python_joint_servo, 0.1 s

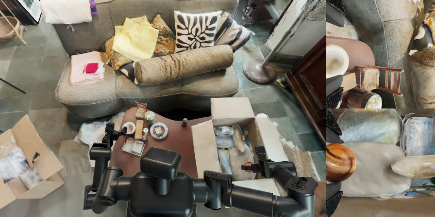R joints -29 -122 78 -115 -89 23 10, 173 -583 246, 20 1 -98, 8 -100 0, 68. L joints 16 24 15 -123 20 50 -12, 461 349 215, 80 -11 -59, -16 -99 -3, 82. Camera -32 -10 1491, 45 2 -89, 3 -100 0
right.servo_j([-0.514, -2.128, 1.353, -2.006, -1.558, 0.400, 0.178])
right.gripper.move(0.068)
left.servo_j([0.271, 0.421, 0.262, -2.149, 0.352, 0.880, -0.211])
left.gripper.move(0.082)

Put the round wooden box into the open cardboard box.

right.servo_j([-0.502, -2.036, 1.415, -1.949, -1.533, 0.345, 0.143])
right.gripper.move(0.050)
